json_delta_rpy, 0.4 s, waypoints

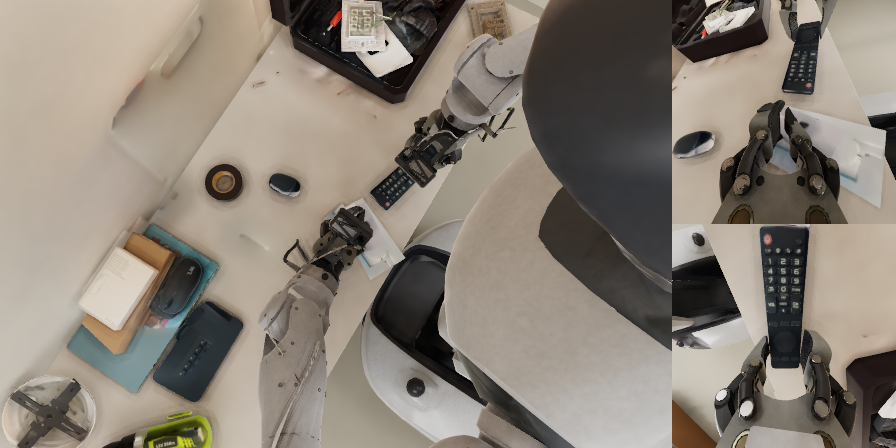R 207 -170 36, 10 36 -93, 96 -26 0, 44. L 258 -17 25, 4 -93 -35, -98 4 -21, 0. Camera 202 155 954, 9 -14 -99, -85 -52 0

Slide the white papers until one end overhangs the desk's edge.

{"right": {"position": {"x": 0.1, "y": 0.7, "z": 0.7}, "grip": 0.00}, "left": {"position": {"x": -29.6, "y": 10.1, "z": -8.0}, "rotation": {"roll": 1.1, "pitch": 1.2, "yaw": 8.1}}}
